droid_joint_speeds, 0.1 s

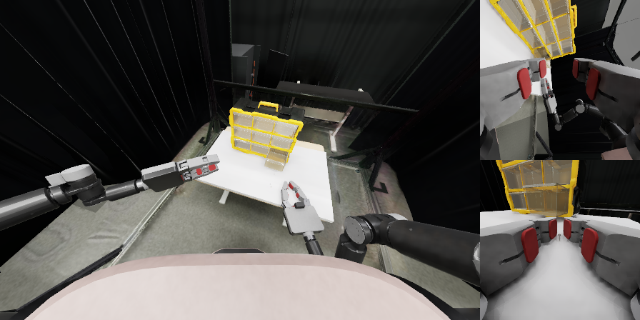R joints -60 88 86 58 -2 -114 1, 483 -278 19, 99 7 -7, 7 -100 0, 21. L joints -106 -36 140 -106 -159 23 41, 459 99 228, 43 -90 -9, -24 -21 95, 61. Torso joints 26. Base. Camera 78 -1 681, 66 -1 -75, -1 -100 0

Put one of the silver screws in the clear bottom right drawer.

[0.04, 0.00, 0.00, 0.10, 0.01, -0.03, -0.04, 0.80, 0.00, 0.00, 0.00, 0.00, 0.00, 0.00, 0.00, 0.43, 0.000, 0.000, 0.000, 0.00]
